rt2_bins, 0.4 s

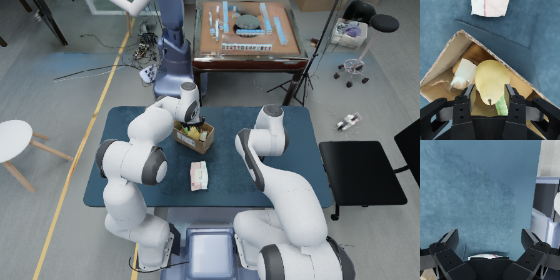R 327 -251 304, 0 1 -100, -100 -1 0, 85. L 549 60 199, -1 0 -100, -15 99 1, 40. Camera -149 -33 1235, 51 0 -86, -1 -100 0

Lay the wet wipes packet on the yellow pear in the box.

0 128 128 128 128 128 128 0 82 122 132 128 127 122 255
